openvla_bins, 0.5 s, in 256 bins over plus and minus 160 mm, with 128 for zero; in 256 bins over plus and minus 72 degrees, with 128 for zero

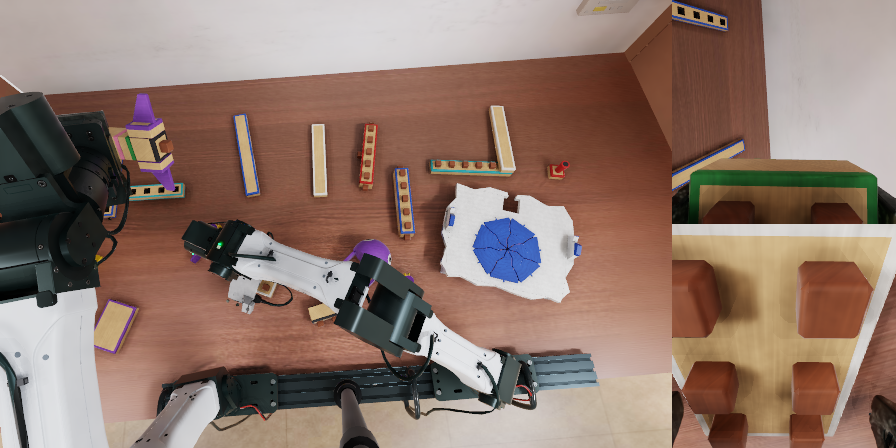R -144 74 787, 8 9 99, -93 -34 11, 90. L -320 -108 477, -38 -53 76, 1 -82 -57, 63. Camera 786, 0 -32 -95

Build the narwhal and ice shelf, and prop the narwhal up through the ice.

128 128 128 128 128 128 231 128 128 128 128 128 128 59
